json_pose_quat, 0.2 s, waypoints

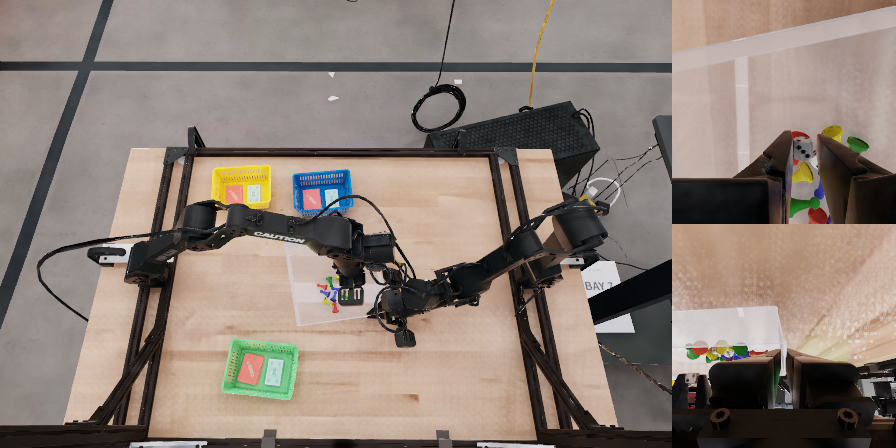R -96 -73 32, -12 77 -63, -99 -13 2, 2. L -6 -35 55, 0 -19 -98, -100 0 1, 9. Camera -315 5 1036, 41 1 -91, 1 -100 -1
{"right": {"position": [-0.096, -0.073, 0.032], "rotation": [0.274, -0.677, 0.598, 0.331], "gripper": 0.002}, "left": {"position": [-0.006, -0.035, 0.055], "rotation": [0.070, 0.705, -0.702, 0.067], "gripper": 0.009}}

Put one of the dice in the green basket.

{"right": {"gripper": 0.000}, "left": {"position": [-0.037, -0.018, 0.061], "rotation": [0.066, 0.697, -0.712, 0.057], "gripper": 0.000}}
